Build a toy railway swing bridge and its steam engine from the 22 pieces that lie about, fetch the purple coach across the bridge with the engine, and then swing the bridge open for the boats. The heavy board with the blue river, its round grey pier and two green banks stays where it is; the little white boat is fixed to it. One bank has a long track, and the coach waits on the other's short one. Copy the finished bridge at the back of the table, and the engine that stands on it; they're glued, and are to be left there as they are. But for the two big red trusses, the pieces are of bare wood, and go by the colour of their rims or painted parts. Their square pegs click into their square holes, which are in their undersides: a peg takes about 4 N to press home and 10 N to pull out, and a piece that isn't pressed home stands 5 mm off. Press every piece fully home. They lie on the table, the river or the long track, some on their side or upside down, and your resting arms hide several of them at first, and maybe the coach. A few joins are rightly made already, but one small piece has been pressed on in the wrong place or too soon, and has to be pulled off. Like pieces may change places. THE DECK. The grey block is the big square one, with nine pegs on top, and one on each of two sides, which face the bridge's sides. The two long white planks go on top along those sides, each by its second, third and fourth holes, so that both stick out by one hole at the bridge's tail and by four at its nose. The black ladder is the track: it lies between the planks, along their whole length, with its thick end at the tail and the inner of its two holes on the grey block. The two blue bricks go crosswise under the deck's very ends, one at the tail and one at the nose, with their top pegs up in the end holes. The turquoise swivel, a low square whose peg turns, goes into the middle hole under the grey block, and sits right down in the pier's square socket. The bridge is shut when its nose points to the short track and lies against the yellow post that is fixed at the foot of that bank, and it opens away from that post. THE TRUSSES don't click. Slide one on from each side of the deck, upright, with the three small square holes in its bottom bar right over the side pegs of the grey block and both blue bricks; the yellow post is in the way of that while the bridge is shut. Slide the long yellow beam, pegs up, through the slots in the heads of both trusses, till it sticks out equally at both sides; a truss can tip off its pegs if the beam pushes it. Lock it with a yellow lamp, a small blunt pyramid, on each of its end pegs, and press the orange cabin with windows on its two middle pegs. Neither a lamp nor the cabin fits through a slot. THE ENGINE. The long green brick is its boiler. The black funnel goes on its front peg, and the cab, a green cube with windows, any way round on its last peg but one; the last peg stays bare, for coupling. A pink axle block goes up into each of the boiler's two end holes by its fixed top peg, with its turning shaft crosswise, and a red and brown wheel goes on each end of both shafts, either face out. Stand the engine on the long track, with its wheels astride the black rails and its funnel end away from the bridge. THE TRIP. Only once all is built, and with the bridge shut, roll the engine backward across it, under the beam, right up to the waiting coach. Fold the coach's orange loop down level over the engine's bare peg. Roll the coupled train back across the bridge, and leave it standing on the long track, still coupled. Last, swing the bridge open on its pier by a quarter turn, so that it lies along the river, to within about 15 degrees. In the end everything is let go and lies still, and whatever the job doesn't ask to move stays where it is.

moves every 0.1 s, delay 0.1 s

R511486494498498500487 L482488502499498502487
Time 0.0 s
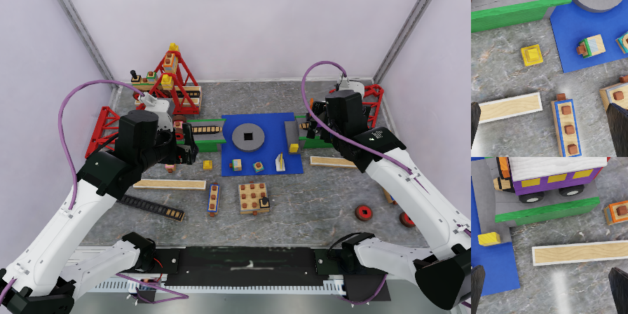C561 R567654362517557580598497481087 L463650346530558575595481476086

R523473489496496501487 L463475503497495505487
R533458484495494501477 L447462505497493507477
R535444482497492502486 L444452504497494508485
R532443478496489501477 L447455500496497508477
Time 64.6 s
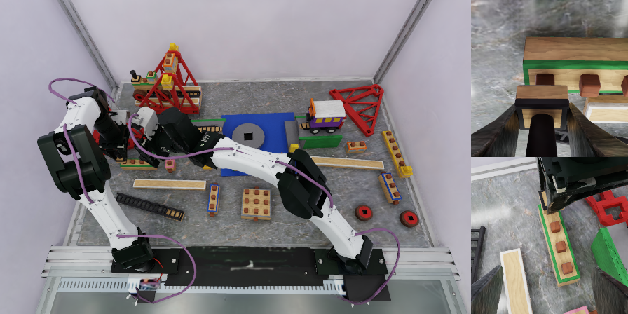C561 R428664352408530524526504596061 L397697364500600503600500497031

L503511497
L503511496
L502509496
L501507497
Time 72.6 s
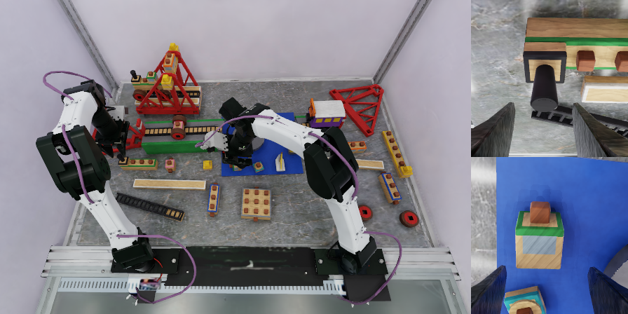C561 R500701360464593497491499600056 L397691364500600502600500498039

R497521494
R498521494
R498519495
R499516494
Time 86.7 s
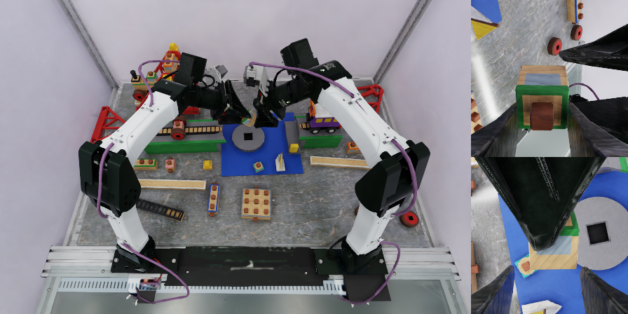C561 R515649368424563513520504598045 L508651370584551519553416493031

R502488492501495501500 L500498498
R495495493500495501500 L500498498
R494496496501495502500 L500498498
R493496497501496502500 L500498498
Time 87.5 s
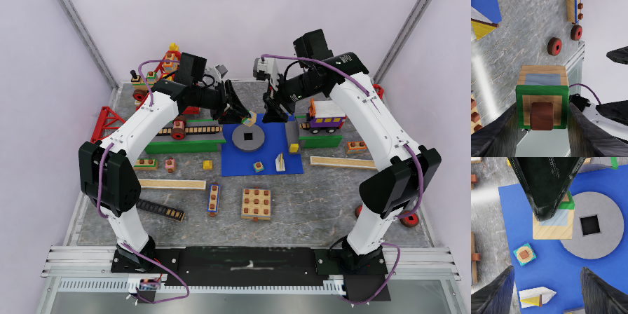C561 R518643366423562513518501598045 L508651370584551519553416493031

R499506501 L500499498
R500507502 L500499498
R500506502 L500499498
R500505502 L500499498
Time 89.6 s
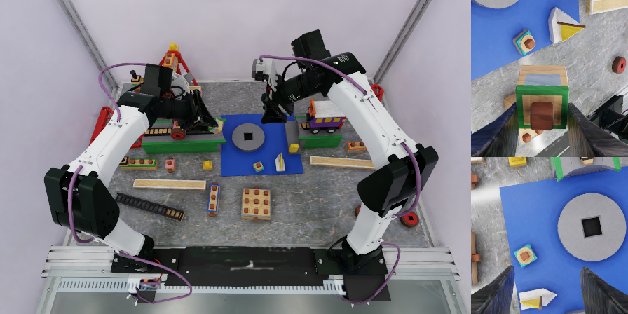C561 R518644366423562512517502599045 L481658368566564538572432489031

L448534498501494520490
L448535498500494520490
L448536496499495520490
L448536495498495520490
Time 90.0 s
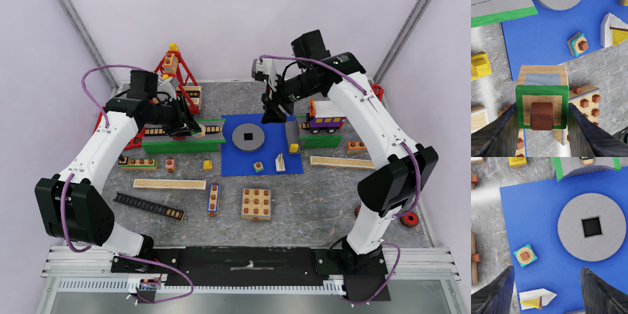C561 R518644366423562512517502599045 L467663368554572545582444490031

L448535494497495520490
L447534494496496520490
L448533493496496520490
L447534492495497520490
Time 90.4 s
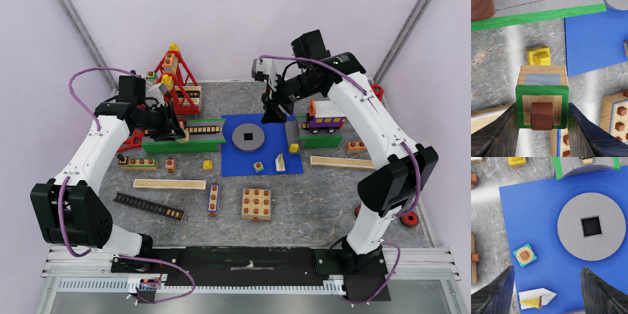C561 R518645366423562512517502599045 L454669367540578547590458493031

L447534491494497520490
L447533491493498519490
L447533491492498519490
L447535490490499519490
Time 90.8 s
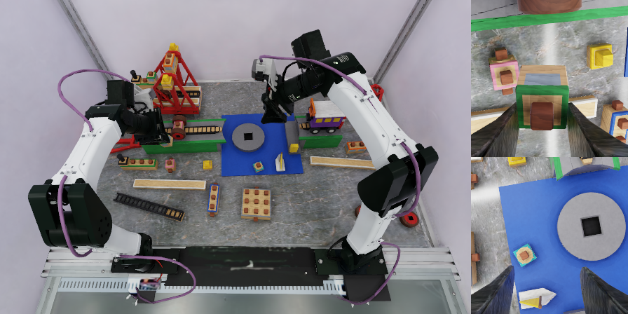C561 R518645367423563512517502599045 L440674367527584548596472495031

L448537489489499519490
L450540488487499518490
L454539488486499516490
L459537488487499514490
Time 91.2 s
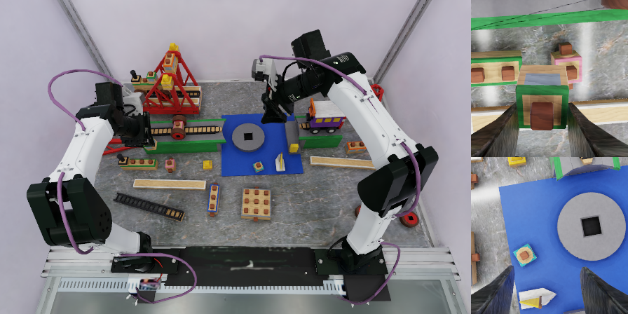C561 R518645367423563512517502599045 L426678366514588546599486497031

L465533488487499512490
L471530488489499510490
L479526489490499508490
L485528490490499506490
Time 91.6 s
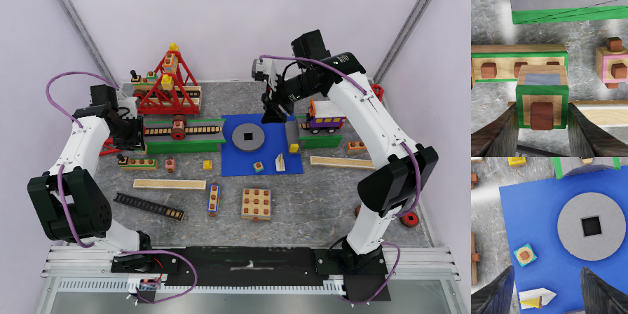C561 R518645367423563512517502599045 L418681365505591542600496497031

L488529491491499504490
L489532491491498503490
L489532492492498503490
L489530494493497504490
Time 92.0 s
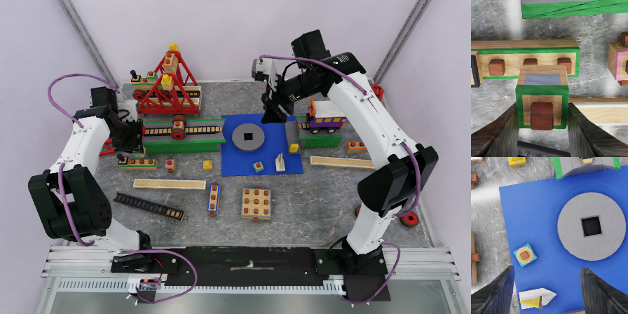C561 R518645367423563512517502599045 L416684364504592539600497495031

L489529496494497504490
L490527496494497503490
L491525496494498503490
L491522496494498503490
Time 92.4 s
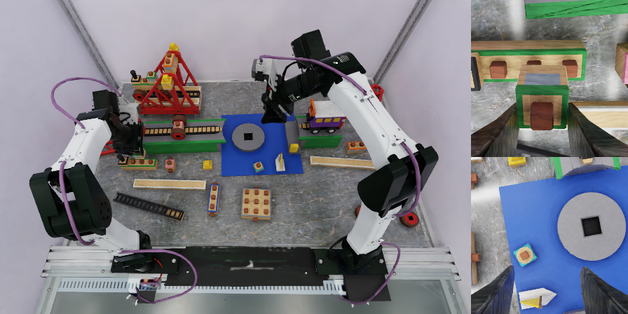C561 R518645367423563512517502599045 L415687363503592538600498496031

L491521495494498503490
L492521495494497502490
L492521494494497502490
L493518494494497502490
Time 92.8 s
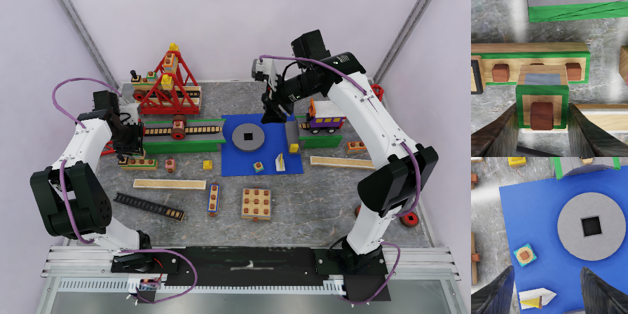C561 R518645366423563512517502599045 L415688364502593537600499496031

L496510496496498502490
L498502500
hold
hold
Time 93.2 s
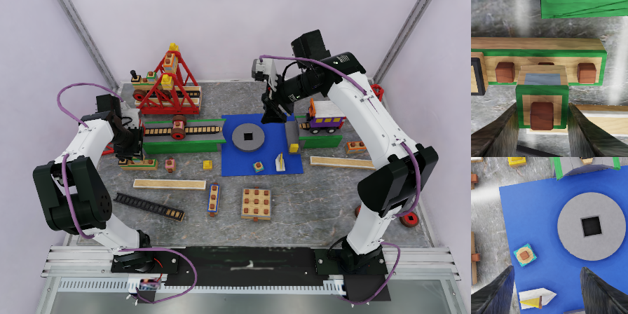C561 R518645366423563512517502599045 L413692362500594533600501497031

L501499501
L502499501
L502499501
L501499501
L502499501
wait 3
L503498500
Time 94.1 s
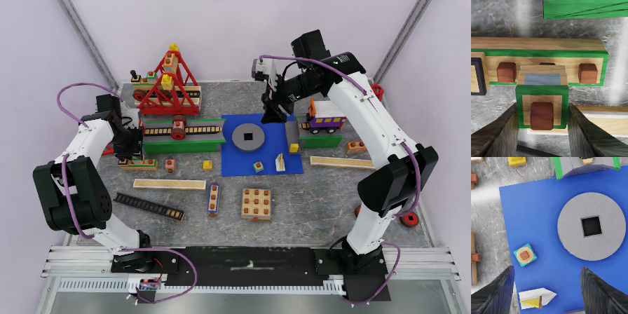C561 R518645366423563512517502599045 L413692362499594533600501498031

L505497500501500499490
L504499500
L504501500
L503501500
L503501500
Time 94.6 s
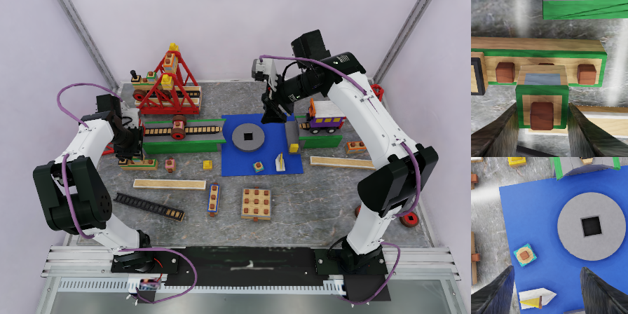C561 R518645366423563512517502599045 L413692362499594533600501499031

L503501499
L503501498
L504501498
L503501498
L503500498
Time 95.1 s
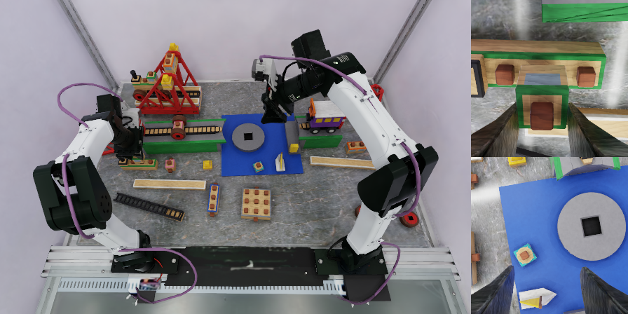C561 R518645366423563512517502599045 L413693362499594533600501499031

hold
L501498500
L501498500
L501498501
L501498501
L501497501
L500498501
hold
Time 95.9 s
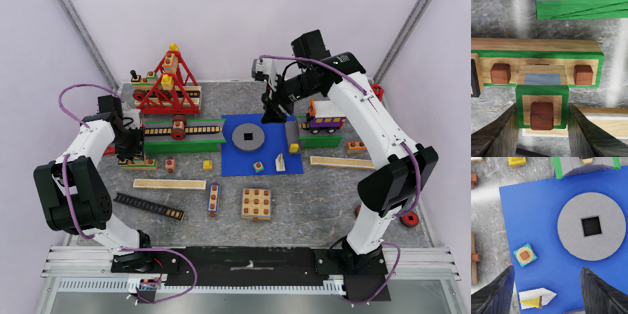C561 R518645366423563512517502599045 L414693362500594533600501498031

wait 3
L498502500
L496504499
L496504499
L497506499
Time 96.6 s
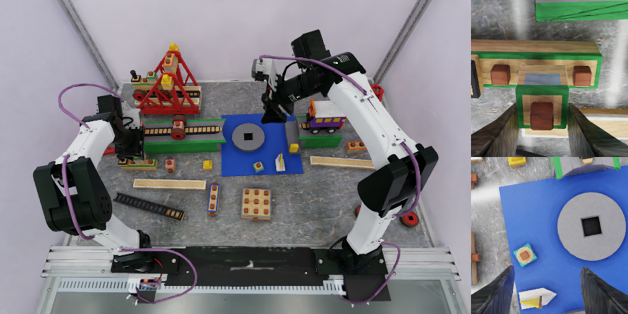C561 R518645366423563512517502599045 L414693362500594534600500498031

L497506499
L497507499
L497508499
L497507499
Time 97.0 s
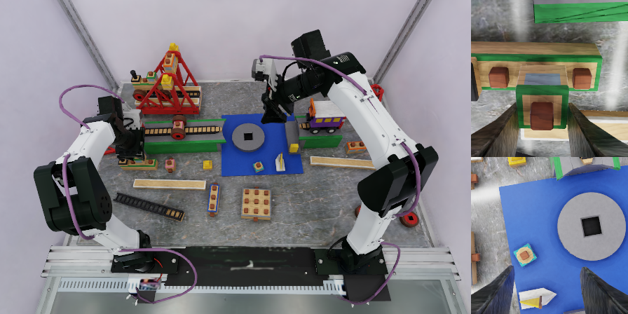C561 R518645366423563512517502599045 L414694362500594534600500498031

L497506499
L497505499
L497505499
L497505498
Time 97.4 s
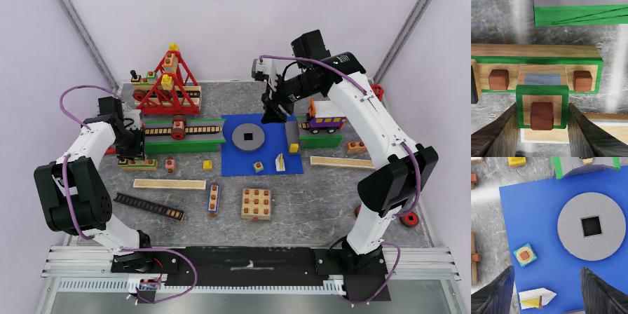C561 R518645366423563512517502599045 L414694363500594535600500498031

L497505498
L498504498
L498504499
L499504498
L499504498
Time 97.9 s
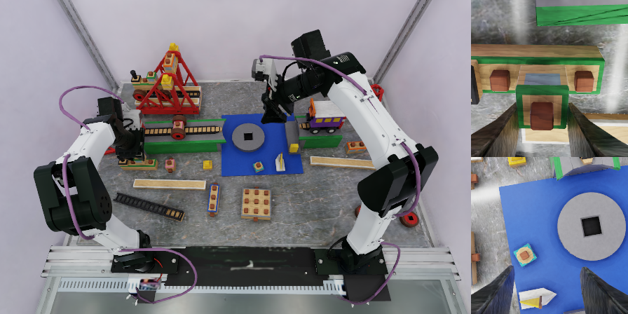C561 R518645366423563512517502598045 L414694363501594535600500498031

L499504499
L499504499
L499497500500500500490
L500491502
L499488501
L499485499499500501490
L499488499
L499491500
L499491503
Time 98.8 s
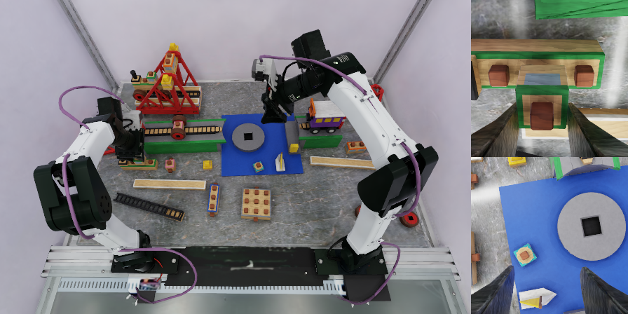C561 R518645366423563512517502598045 L414694362501594533600500497031

L499491503
L499491503
L499491503
L499491503
L499491503
L499491503
L499491504
L499492504
L500495502
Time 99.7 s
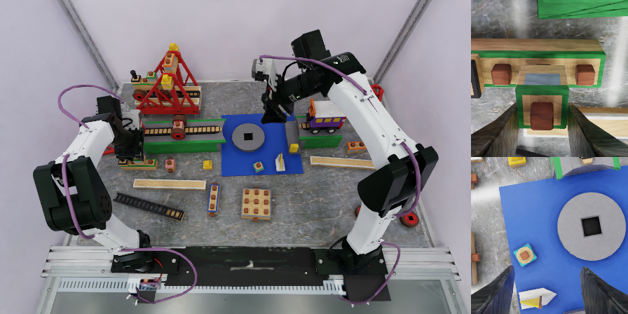C561 R518644366423562512517502599045 L413693362501594533600500497031

L501497500
L501498499
L501498500
L501498500
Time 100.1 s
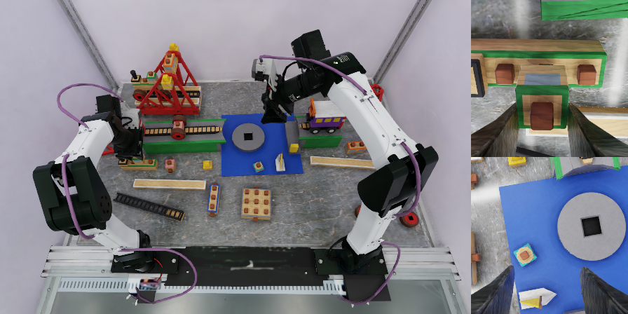C561 R518644366423562512517502599045 L413693362500594533600501498031

L501498501
L501498501
hold
hold
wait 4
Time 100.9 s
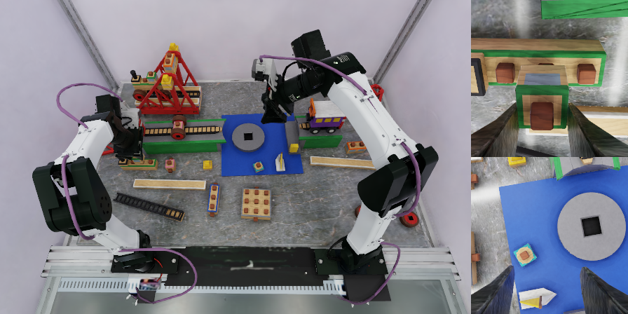C561 R518644366423562512517502599045 L413692362500594534600501498031

hold
L502499500
L503498500500500499490
L503500500
L503502500
L503502500
L503502500
L503502500
L503502500
L502502500
L502502500
L501502500
L501502500
L501502500
L501502500
hold
L501502500
hold
L501502499
L501502499
L501502499
L501502498
L500502498
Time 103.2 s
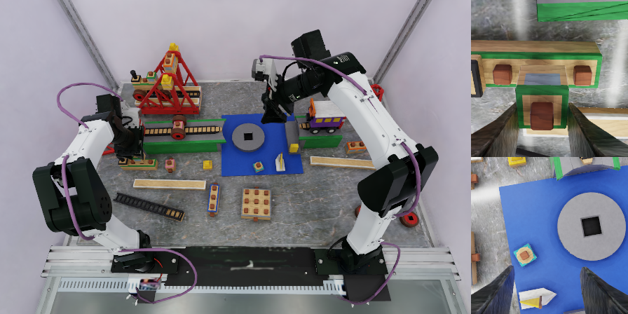C561 R518644366423562512517502599045 L414692363500594535600500498031

L500502498
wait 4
L498498500
L496496499
L496498500
L497500500
L497500500
L497500500
L497500500
L497500500
L497500500
L497500500
L497500500
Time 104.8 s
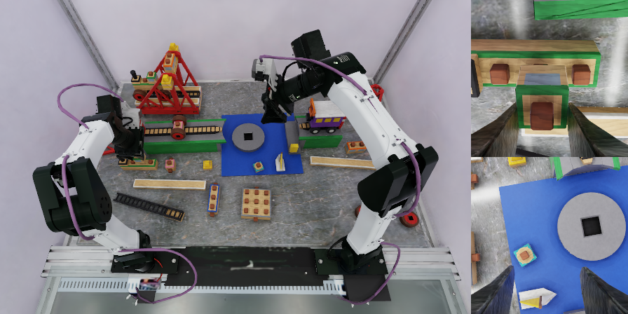C561 R518644366423562512517502599045 L414692362501594534600500498031

hold
hold
hold
hold
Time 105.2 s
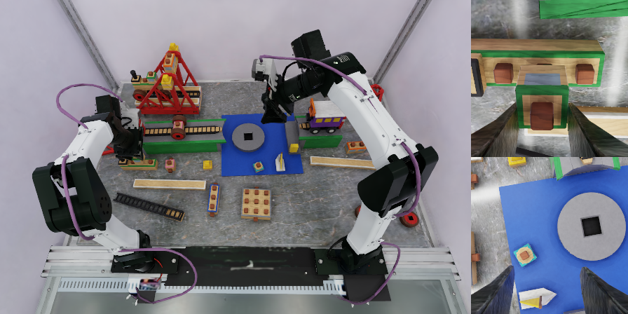C561 R518644366423562512517502599045 L413692362501594534600500497031

L502502500
L504505501
L504505501
L503506501
L504508500
L504510499
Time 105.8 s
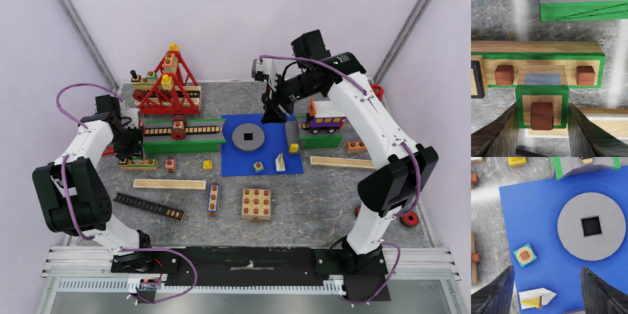C561 R518644366423562512517502599045 L413692363501594535600500497031

L504512499
L504510499
L504508500
L504506500
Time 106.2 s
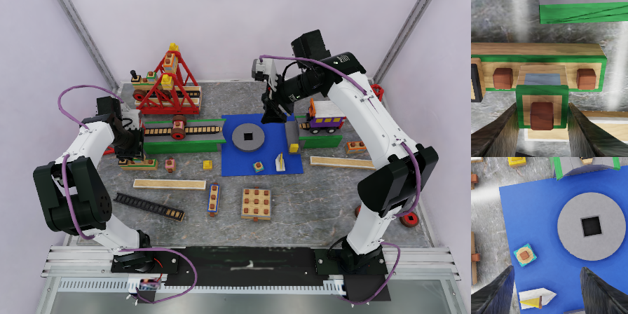C561 R518644366423562512517502599045 L413694362501594535600500497031

L504505499
L503505499
L503505499
L502504499
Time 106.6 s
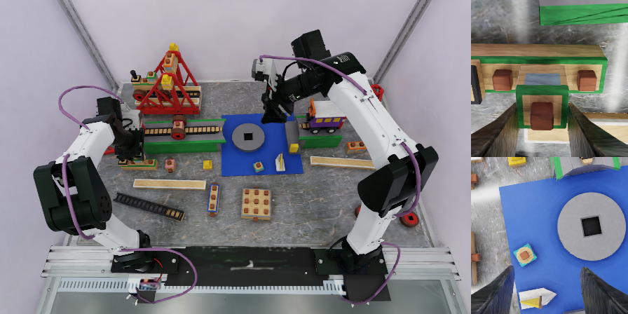C561 R518644366423562512517502598045 L413694362501594535600500497031

L502504499
L501497501
L500490502500500500490
L502488501
L504485500
L503488501
L503492502
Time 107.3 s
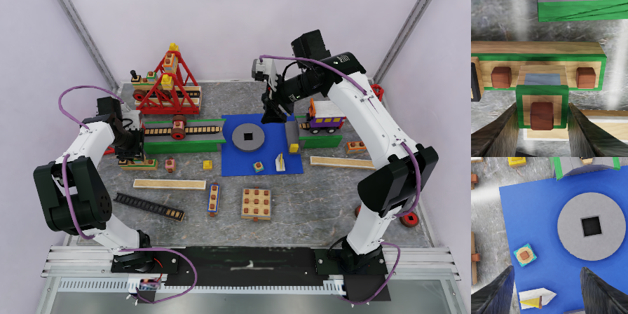C561 R518644366423562512517502599045 L414694362501594534600500497031

L501492502
L501492502
L501492502
L501492502
L501492502
L501492502
L500492502
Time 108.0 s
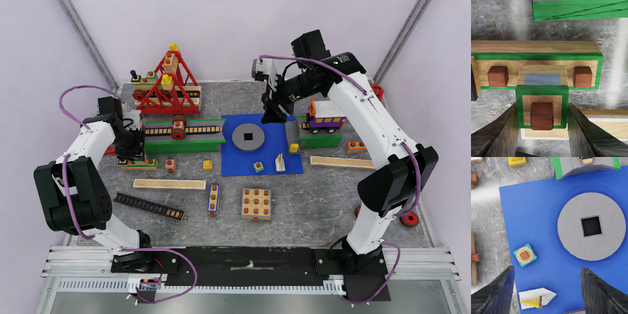C561 R518644366423562512517502599045 L414694362501594534600500497031

L500493502
L499494502
L499496501
L499496500
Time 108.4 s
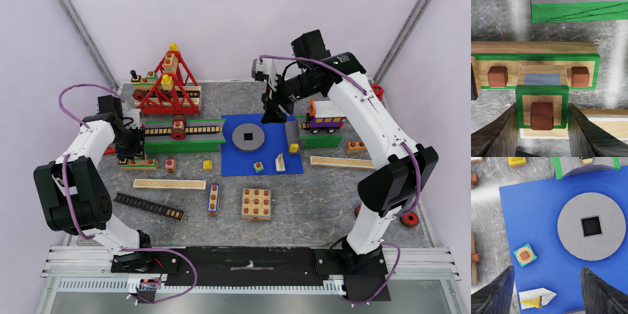C561 R518644366423562512517502598045 L414693362501594534600500497031

L499497500
L499498500
hold
hold
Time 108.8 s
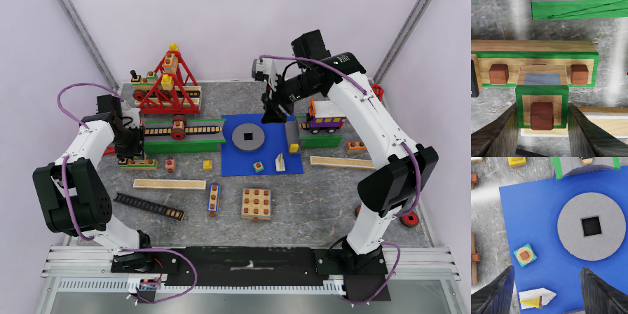C561 R518644366423562512517502598045 L414692362501594535600500497031

hold
L497499500
L494498499499499500490
L494498499
L496501499
L496505498
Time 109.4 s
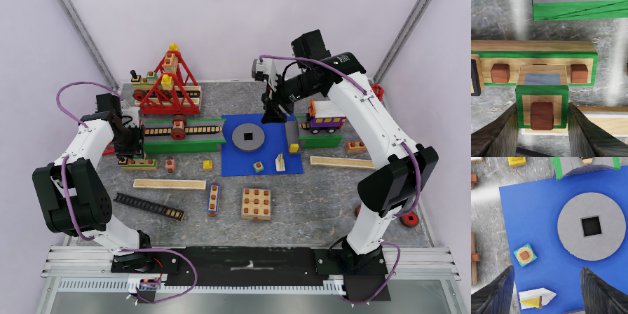C561 R518644366423562512517502599045 L414691363501594535600500497031

L496506497
L496506497
L496506497
L496506497
L496506497
L497506497
L498506498
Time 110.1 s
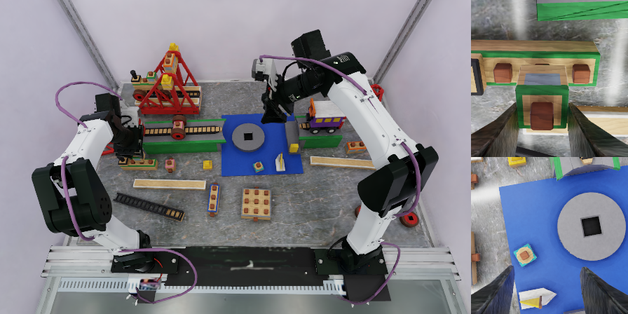C561 R518644366423562512517502599045 L414691363501594535600500498031

L500506498
L500506498
L501506498
L500505499
L500504500
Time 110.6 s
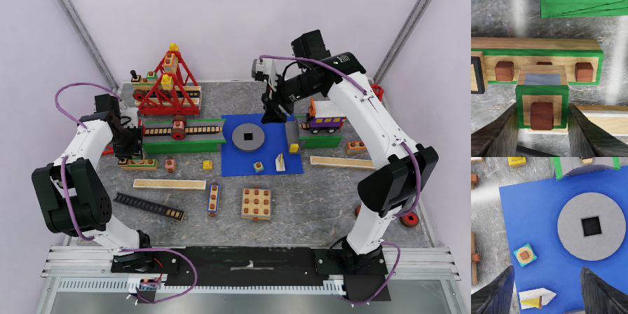C561 R518644366423562512517502599045 L413692362501594534600500498031

L500502501
hold
hold
hold
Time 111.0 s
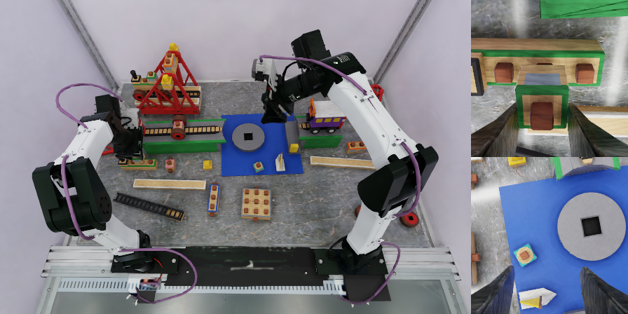C561 R518644366423562512517502599045 L413692362501594534600500498031

hold
L502503500
L504505500500501500490
L504506500
L504505500
L504503502
L504503502
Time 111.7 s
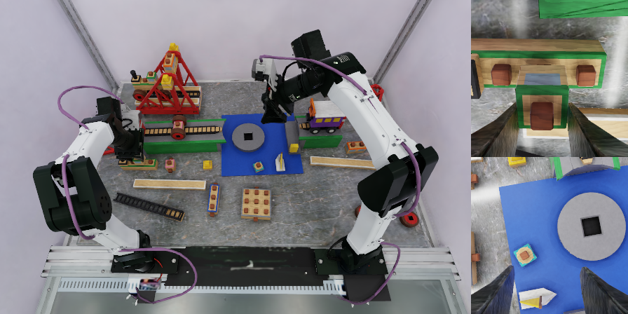C561 R518644366423562512517502599045 L413694362501594534600500498031

L503503502
L503504502
L504503501
L504502501
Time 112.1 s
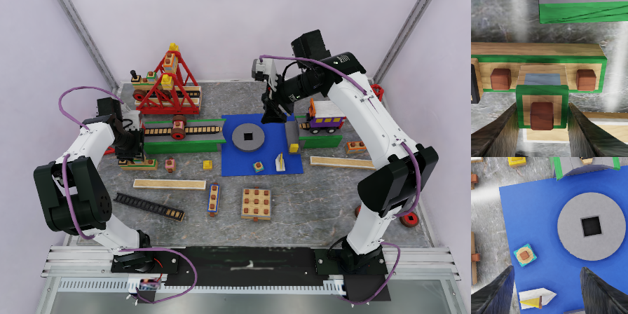C561 R518644366423562512517502599045 L413695362501594534600500498031

L504500501
L504500501
L503500501
L503500500
L502500500
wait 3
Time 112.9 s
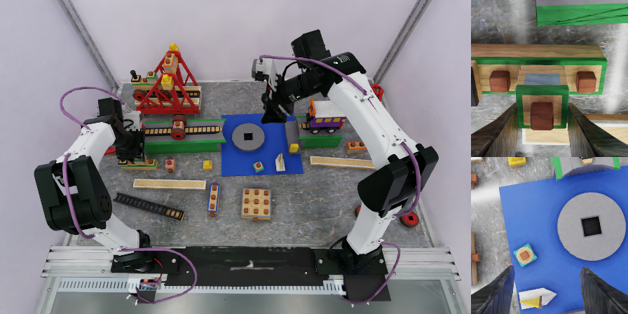C561 R518644366423562512517502599045 L414695362501594534600500497031

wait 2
L500501500
L499503500
L500507497499500500490
L500509495497500499490
L500510494497500499490
L500511492496500499490
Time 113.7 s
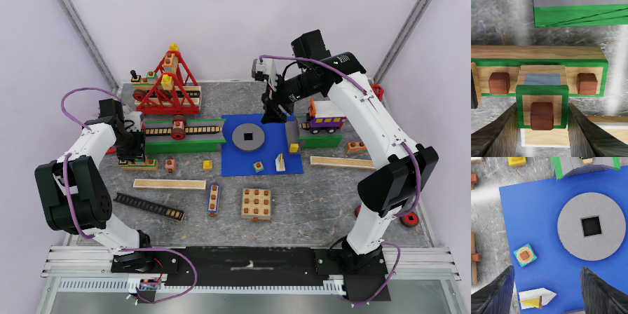C561 R518644366423562512517502599045 L414696362501594534600500497031

L501512490494500499490
L501513488493500498490
L501514485492499498490
L501514485492499498490
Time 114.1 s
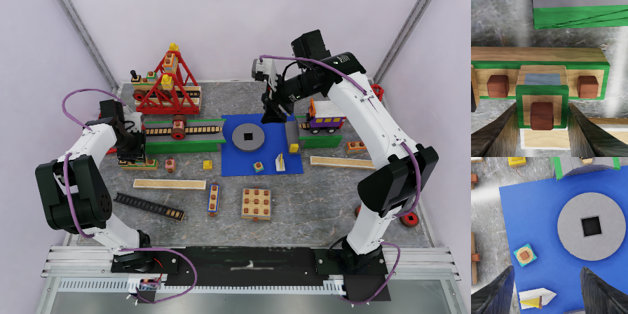C561 R518644366423562512517502599045 L414697362501594534600500497031

L502514485492500498490
L502514485492500498490
L502514485492500498490
L502514485492500498490
L502514485492500498490
L502514485492499498490
L502514485492499498490
L502514485492500498490
R508505500496507498500 L501506493497500499508
R516509500492513496500 L500497502501500500500
R524514500488520494500 L500498502501500500514
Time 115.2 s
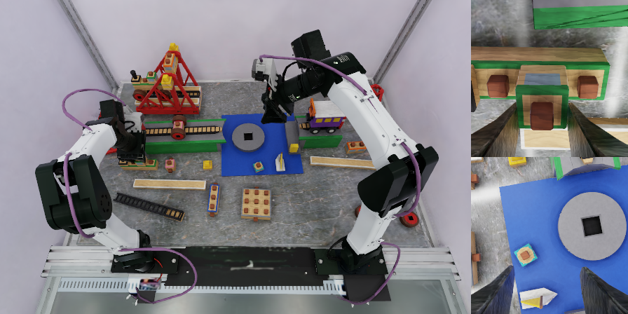C561 R518645366423563512519503598045 L414697362501594534600500497031

R529515501487523493500 L500498501501500500507
R532516502487526492500 L499492500500500500505
R534516504487527492500 L498485498
R533517503487528492500 L498471495
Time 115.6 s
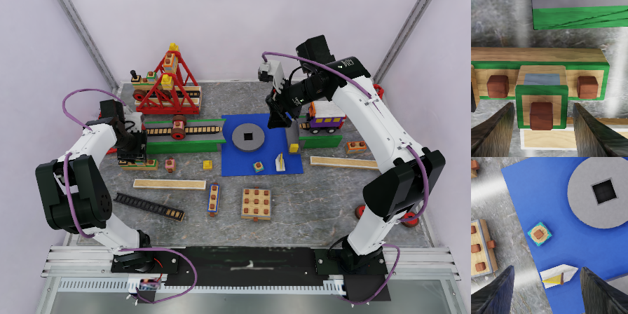C561 R524649365430569518536513592045 L414697362501594534600500497039

R533517503487528492500 L498458493
R534518503487528492500 L497458497
R534517503488528492500 L498466498504500501500
R535518502488529493500 L498479497
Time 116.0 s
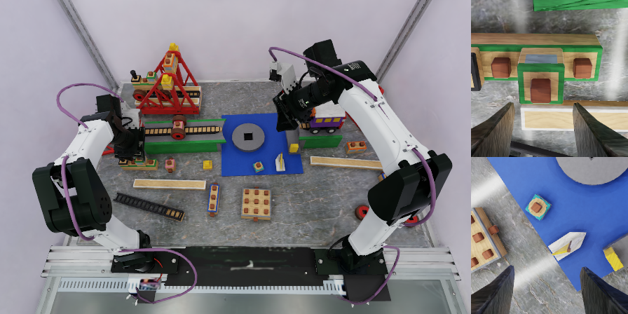C561 R532653365440577524558521579045 L414691361501594533600500497039

R535518500488529493500 L499487496
R534517500489529493500 L498489497
R534516501490529493500 L498488498
R534517501490530493500 L498489500
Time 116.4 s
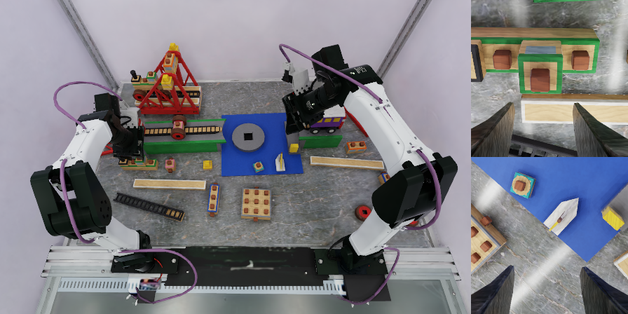C561 R541658364452583528577524559045 L414689360501594533600500497039

R535518501490530493500 L498489502
R536518501491530492500 L497492503
R536517501492530492500 L498496502
R536517500492530492500
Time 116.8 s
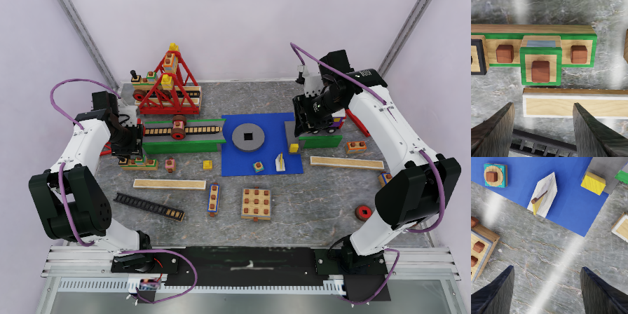C561 R549663364464588531590524535045 L414686360501594535600501497039

R536517500493531493500
R537517500494531493500
R537517500494531492500
R536516501495531492500
